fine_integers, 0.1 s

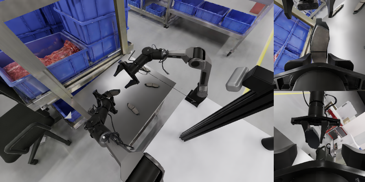R 369 67 254, 6 97 -24, 65 14 74, 86. L 379 163 204, 56 -71 -43, -67 -8 -74, 38. Camera 58 294 766, 34 -39 -86, -75 -66 0
36905,6665,25364,-8190,-20498,-16416,8580,37892,16335,20422,-15708,21111,-16653,3767

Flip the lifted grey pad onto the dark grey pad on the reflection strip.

36882,6668,25369,-8179,-20495,-16410,8580,37905,15645,22102,-15612,20826,-17692,0
